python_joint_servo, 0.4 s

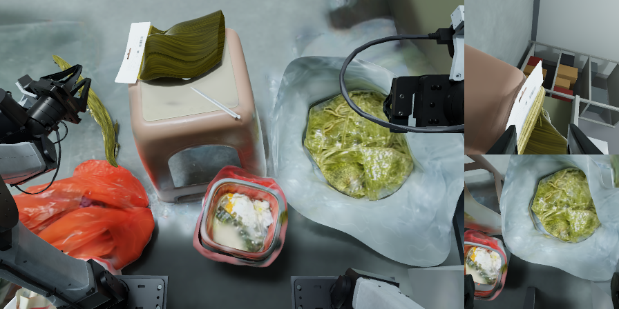R joints -13 77 99 -85 -5 -12, 272 -277 719, 45 -1 -89, 0 -100 1, 98. L joints 28 111 44 50 50 -88, 447 324 519, 90 -38 -20, 26 11 96, 35. Camera 57 -13 1130, 33 1 -95, 0 -100 -1
right.servo_j([-0.219, 1.351, 1.723, -1.484, -0.090, -0.207])
right.gripper.move(0.098)
left.servo_j([0.496, 1.944, 0.761, 0.872, 0.867, -1.535])
left.gripper.move(0.035)

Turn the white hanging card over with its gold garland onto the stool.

left.servo_j([0.419, 1.812, 0.611, 0.906, 0.721, -1.547])
left.gripper.move(0.036)
